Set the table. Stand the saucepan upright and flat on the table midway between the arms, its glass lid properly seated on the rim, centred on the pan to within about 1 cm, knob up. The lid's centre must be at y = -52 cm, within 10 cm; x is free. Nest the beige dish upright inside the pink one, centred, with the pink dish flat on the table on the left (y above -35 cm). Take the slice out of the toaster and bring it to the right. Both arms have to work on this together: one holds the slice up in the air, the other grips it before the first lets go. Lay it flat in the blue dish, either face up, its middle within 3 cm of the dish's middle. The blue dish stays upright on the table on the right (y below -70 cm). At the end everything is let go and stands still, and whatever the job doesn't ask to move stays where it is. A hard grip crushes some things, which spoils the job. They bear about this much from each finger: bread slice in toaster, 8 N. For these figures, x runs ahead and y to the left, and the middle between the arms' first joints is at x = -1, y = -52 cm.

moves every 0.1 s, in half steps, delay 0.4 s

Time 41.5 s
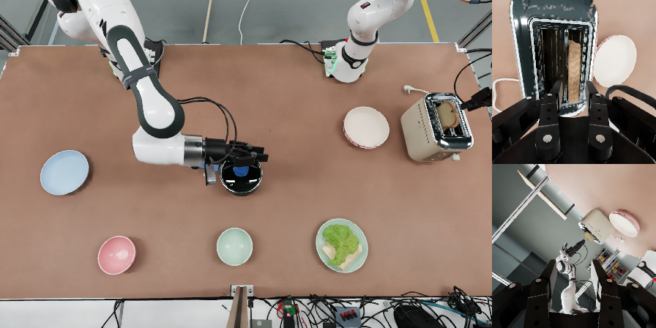C571 R512672317597523504482567572046e395612413 L696696373462592502408462495034e637590445

R496500504
R496500504
R496500504
R496500504
R496500504
R498500504
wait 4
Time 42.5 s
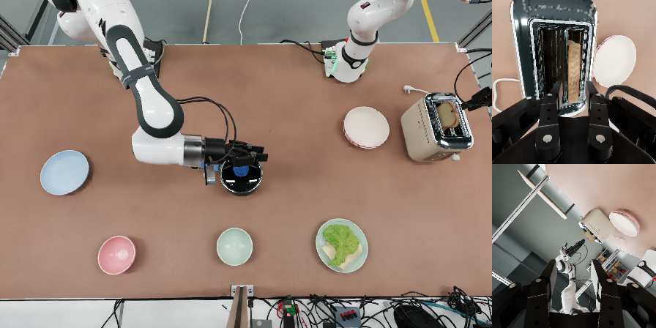C571 R512672317597522504482567572046e395612413 L696696373462592502408462495034e636590446

hold
L488524502
L480546504
L474562504
L470568504
L474556500
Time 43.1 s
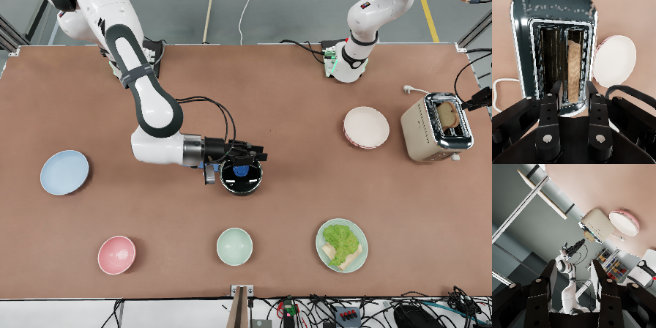C571 R511672318597522504482567572046e395612413 L696696373462592502408462495034e636590446

L480546498
L486532494
L490526492
L494518492
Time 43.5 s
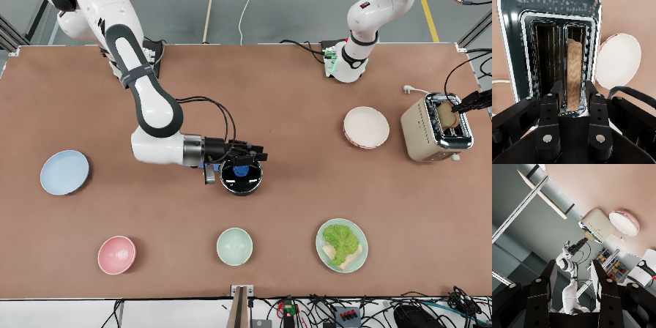C571 R511672318597522504482567572046e395612413 L693704374462593503407462494034e636590445

L496514490
L498510490
L498508490
L498508490
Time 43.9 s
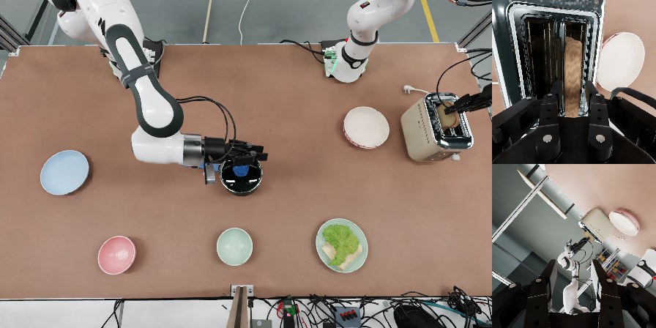C571 R512672318597522504482567572046e395612413 L690708375462593503407463494034e636590445

L498508490
L500508492
L502508496
L504506498
L506506500
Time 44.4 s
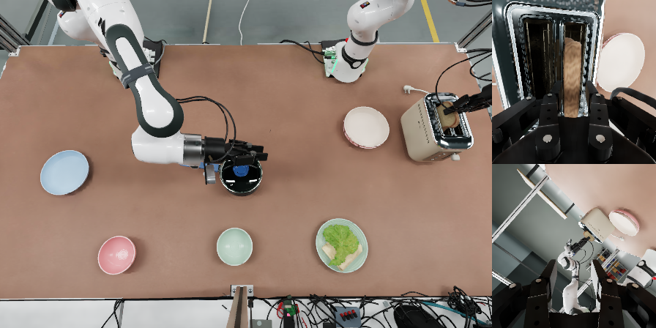C571 R512672318597522504482567572046e395612413 L690708374462593503407463494034e636590445

L506504500
L506504500
L506500500
L504498498
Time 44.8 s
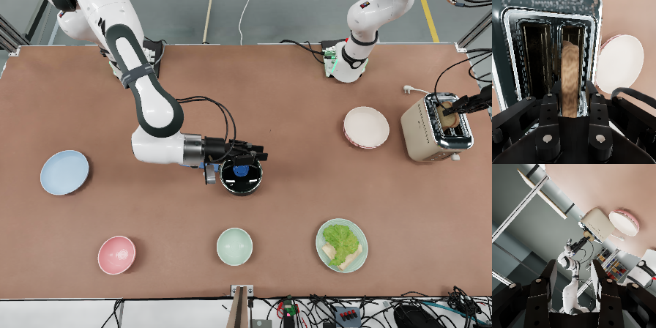C571 R512672318597522504482567572046e395612413 L689709374462592502408462495034e636590445

L504496498
L502496496
L502496496
L502496498
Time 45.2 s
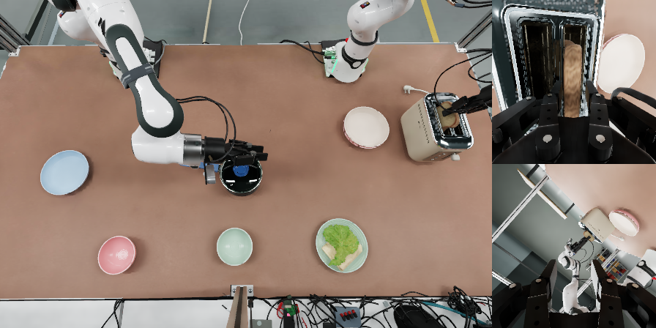C571 R512672318597522504482567572046e395612413 L690710374462592502408462495034e636590444

hold
hold
hold
L498500502502500502480
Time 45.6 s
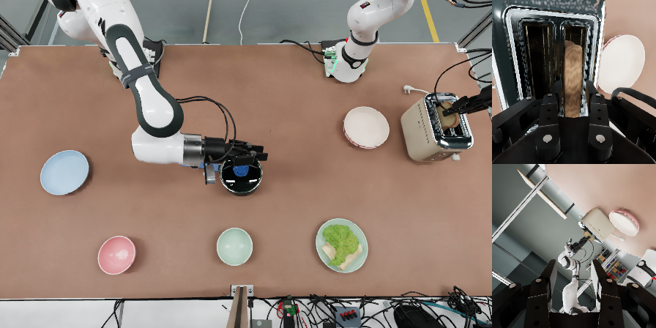C571 R512672318597522504482567572046e395612413 L690710374462592502408462495034e636590444

L498500502502500502480
L498500502502500502481
L498500502500500502495
hold
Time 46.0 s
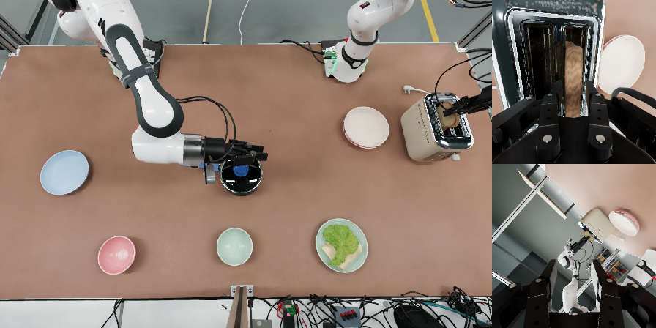C571 R512672318597522504482567572046e395612413 L690709373462593502408462495034e636590444

hold
hold
hold
hold
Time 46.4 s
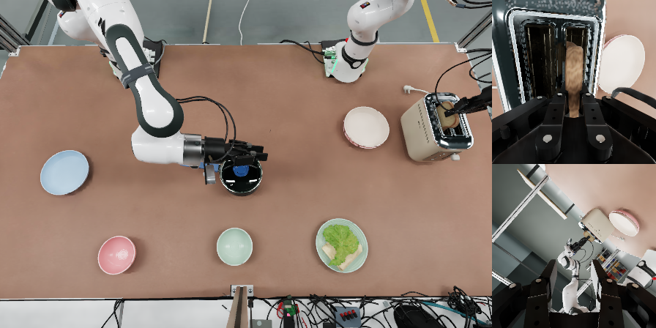C571 R512672318597522504482567572046e395612413 L690709373462592502408462495014e637590444

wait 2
L498480500
L498460500
L500438500
L498422502
L498396504
L498376508
L470374502504494500500
L442382495508492506500
L396408479514488516500
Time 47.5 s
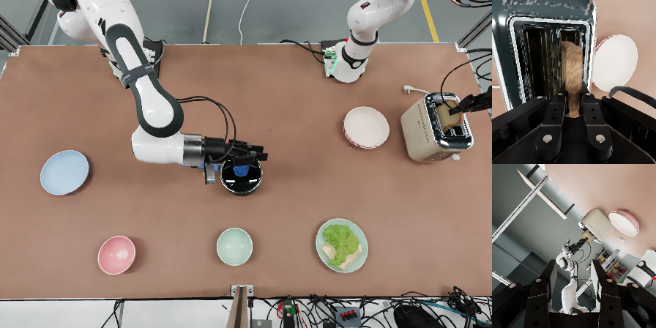C571 R512672318597523504482568571046e395612413 L690703372459591502409459496014e636590445

L356430460516486524500
L333450446518484530500
L325460442518484532500
L325468444518484532500
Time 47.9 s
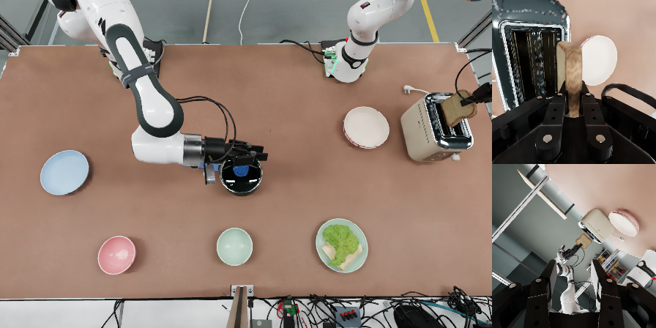C571 R512672318597523504482568571046e395612413 L685686371455589502411455495014e634589449

L327476446518484530500
L335488450522480538500
L340498456525478546500
L344510458529476552500
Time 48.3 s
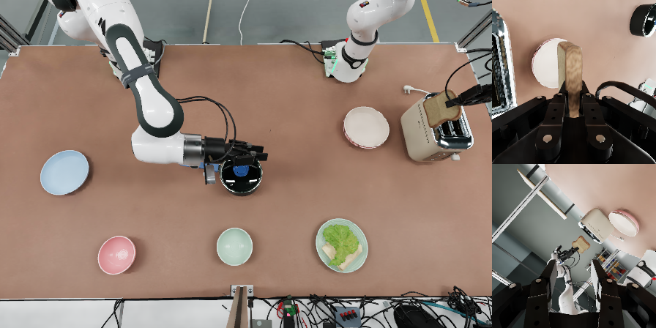C571 R512672318597523504482568571046e395612413 L661677363439579505421440486014e631588449

L346518456531476556500
L341524452531476558500
L335526452533478558500
L329526452533478558500
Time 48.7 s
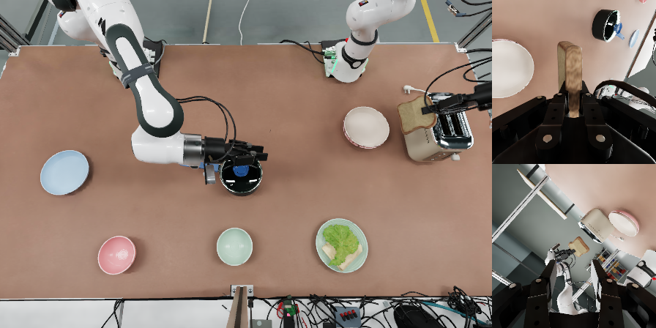C571 R512672318597523504482568571046e395612413 L634672353422563505438425476014e630589446

L324526454535480558500
L322526456535480558500
L324528458535480558500
L324530458535480558500
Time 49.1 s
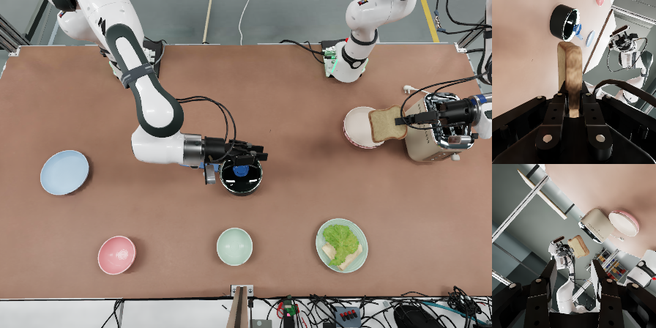C571 R512672318597523504482568571046e395612413 L610673344406533501469413461014e631591437

L324532458535482556500
L324532460535484558500
L324532460533484558500
L330532464531484556500
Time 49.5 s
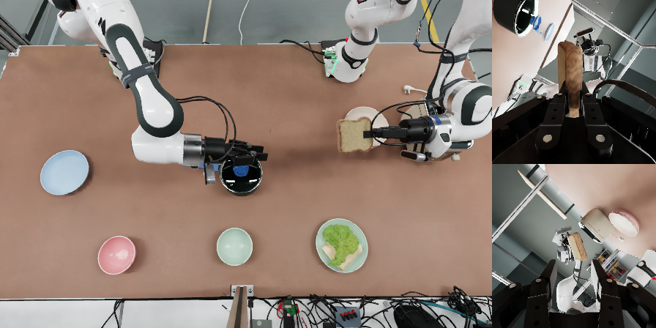C571 R512672318597523504482568571046e395612413 L584673334400500492504414449014e630595426

L332532468529486556500
L346524480524492540500
L356516488516498524500
L380504495510504510500
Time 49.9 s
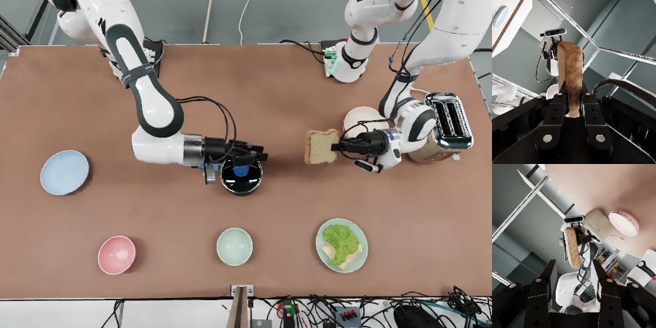C571 R512672318597523504482568571046e395612413 L558674324407469478538429441014e626602413

L398496501506506500500
L420500505506506496500
L434506509506506492500
L446512513508506492500
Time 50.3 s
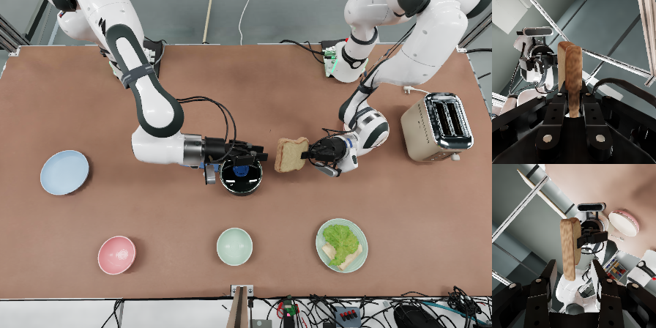C571 R512672318597523504482568571046e395612413 L536676319419451468557445439014e620610403

L450516515508506492500
R502500504 L454516517506506492500
R504500504 L458516520506506492500
R504500506 L458516520506508492500
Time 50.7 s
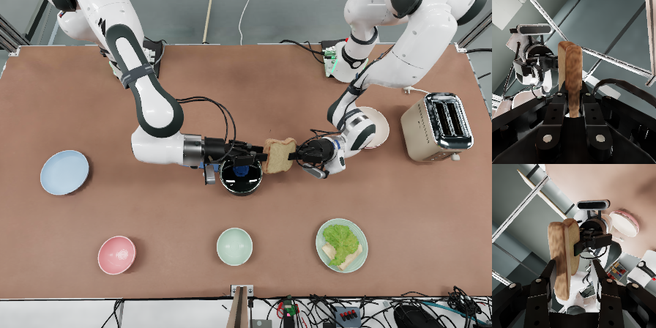C571 R511672317597523503482568571046e395612413 L527673317420449468559447439014e617611402

R504500506 L458516520506508492500
R504502506 L458516520506508492500
R504502506 L458516520506508492500
R504502506 L462512520506508494500
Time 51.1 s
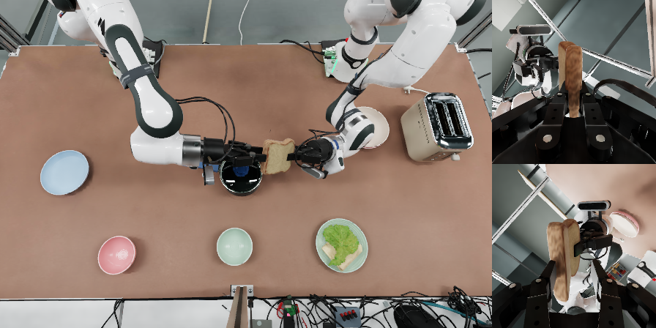C571 R511672317597523503482568571046e395612413 L527673317421449467559447439014e616611402

R502502504 L474506516504506496500
R496500496 L496504506
R490498490 L514502496
R490496490 L520502494
R490496490 L518500496
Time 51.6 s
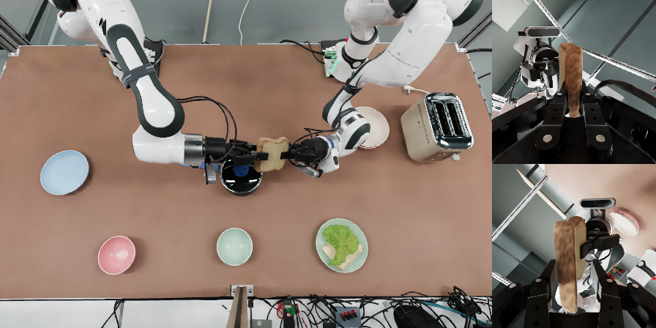C571 R512672318597523504481567571046e395612413 L521675319418451469556446437014e615611402

R492496492 L514498498
R496496496 L508496502
L504496506
L502496508
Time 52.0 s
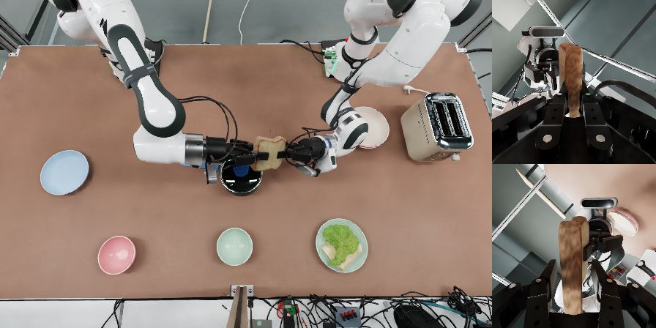C571 R512672318597523504481567571046e395612413 L520675319418452469555446436014e614611402

L500496508
L500496508
L500496508
L500496508
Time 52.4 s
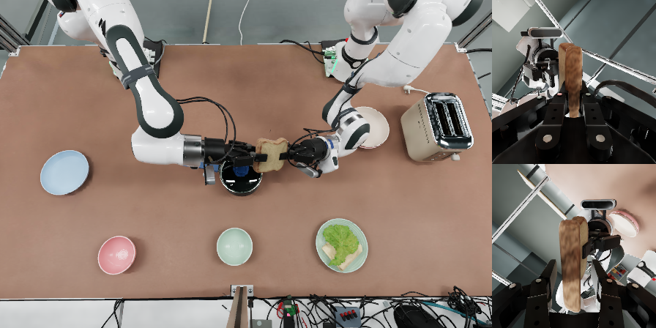C571 R511672317597523504482568571046e395612413 L521675318418452468555447436014e614611402

L500498508
L500498506
L500498504
hold
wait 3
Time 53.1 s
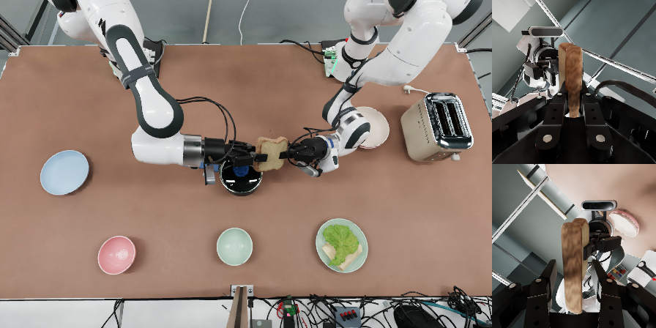C571 R511672317597523504482568571046e395612413 L521675319418453469555447436014e614611402

hold
R500498500
R500498500500500500467
R500498500500500500467
R500498500500500500469
R498498500500500500486
hold
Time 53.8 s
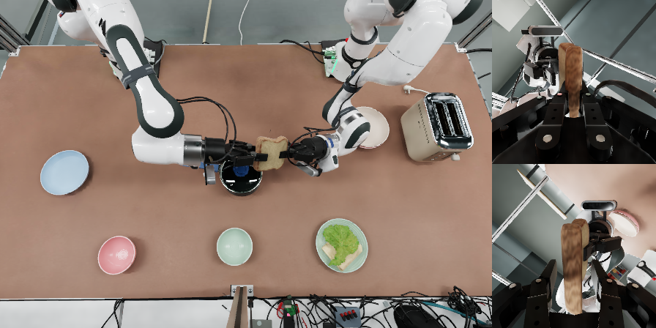C571 R512672317597523504482567571045e395612413 L521675319418452469555447436014e614611402

hold
hold
hold
hold
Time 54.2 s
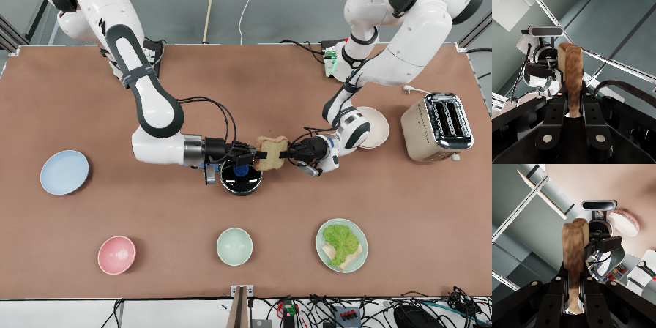C571 R512672317597523504482567571013e395612413 L521675319418452469555447436014e614611402

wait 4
L500502500500500500536
L500502500500500500536
L500502500500500500535
L500502500500500500523
L500502500500500500511
hold
hold
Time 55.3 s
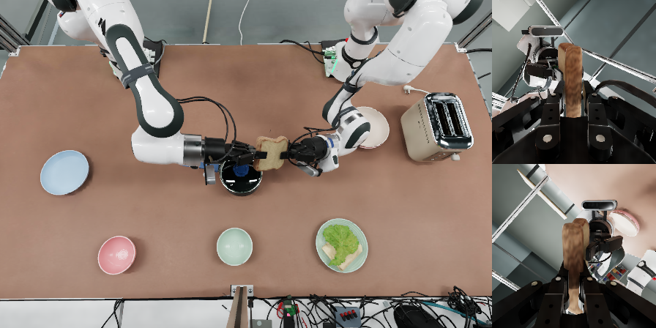C571 R512671317597523504482567571013e395612413 L521675319418452469555447436033e615611402

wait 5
R472496500 L520506508
R444490499 L540510516
R392490499496500502500 L566514527
R352490500494500502500 L588516535
R322504506488498506500 L586514535
R312520514482496508500 L578508533
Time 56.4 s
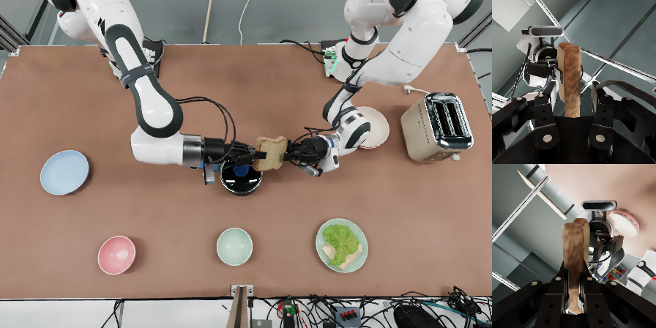C571 R510672317597523504481567571013e394611413 L522675319418452468555447436050e615611402

R312534520480494510500 L546500525
R318542522478494510500 L522492518496500496500
R324546522478494510500 L504488514496500496500
R326546518476494510500 L498486514494500494500
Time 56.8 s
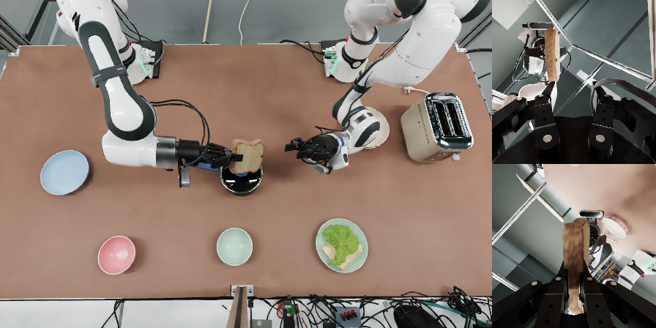C571 R490672315596527504478568570013e386606415 L534679323419451468556449435050e619611402

R326544516476492510500 L498486514496500494500
R326542514476492510500 L498488512496500494500
R326542510476494510500 L498490510
R328542508474494510500 L498494508
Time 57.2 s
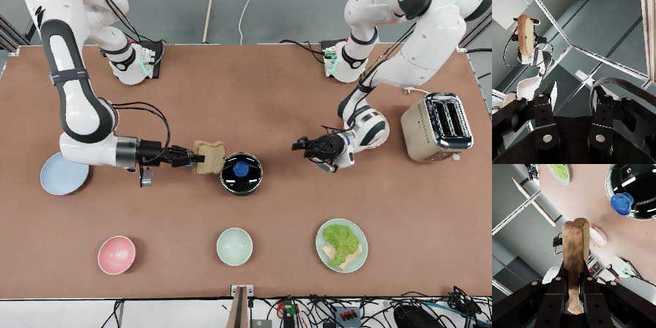C571 R461680317594534504471572563013e376600418 L538680324419451467557449435050e621611402

R330540508474494510500 L498500504
R330540508474492510500 L496506500
R330540506474492510500 L496508498
R328542504474492510500 L496508496
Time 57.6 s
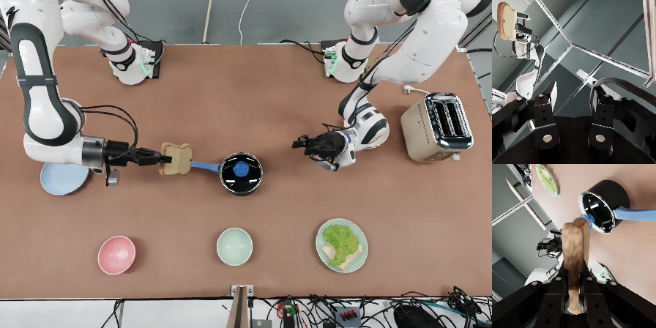C571 R433688318591541504464575555013e369598419 L538678325419452468556448436050e621609404

R328546500474492512500 L498504496
R328552498474492512500 L500502496
R330558496476492512500 L500502494
R330564494476490514500 L500502496
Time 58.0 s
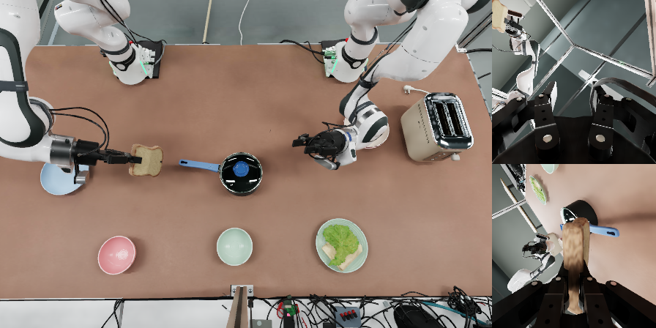C571 R406695320588547502457578546013e362597418 L538678326418453468555446436050e620608405

R328568490476490514500 L500502496
R326570484476490516500 L500502496
R324572482476488516500 L500502496
R324574484476488516500 L500502496
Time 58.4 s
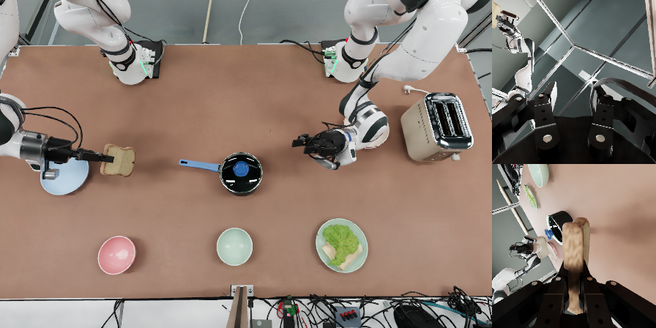C571 R378702323585553499452579537013e357598416 L538678326417453468555446436050e620608405

R322576484478486516500 L500502496
R322578486478486516500 L500502496
R328578486478486516500 L500502496
R334576486478486514500 L500502496
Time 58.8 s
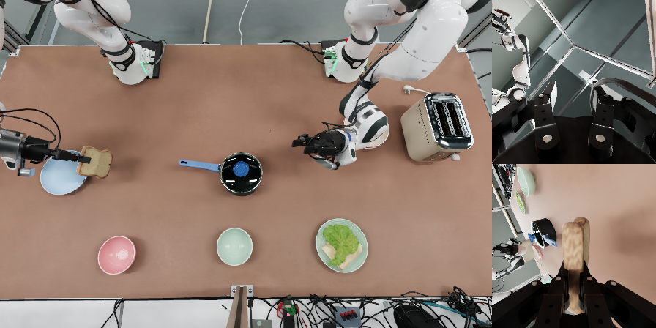C571 R352711325581558495445579528013e351602410 L538678326417453468555446436050e620608405

R364564487482488512500 L500502496
R390554485486488510500 L500500496
R434534481490488508500 L500502496
R466520478492488506500 L500502496
